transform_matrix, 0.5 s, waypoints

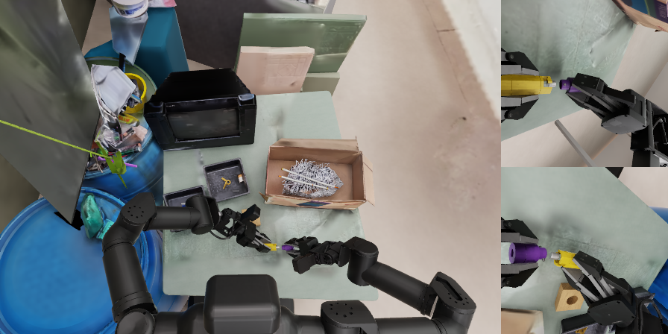R 268 -177 80, 20 60 -77, 86 26 43, 26. L 274 -88 64, -36 -80 -47, -87 10 49, 26. Camera 76 -7 1314, 38 -1 -92, 2 -100 2
right matrix: -0.462 0.863 0.205 0.268 0.754 0.260 0.603 -0.177 0.467 0.433 -0.771 0.080; gripper: 0.026
left matrix: 0.347 -0.866 -0.360 0.274 -0.588 0.098 -0.803 -0.088 0.731 0.491 -0.475 0.064; gripper: 0.026

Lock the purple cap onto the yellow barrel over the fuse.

right matrix: -0.466 0.860 0.210 0.270 0.754 0.261 0.603 -0.174 0.464 0.439 -0.769 0.081; gripper: 0.000
left matrix: 0.348 -0.866 -0.359 0.274 -0.587 0.098 -0.804 -0.089 0.731 0.490 -0.474 0.064; gripper: 0.000
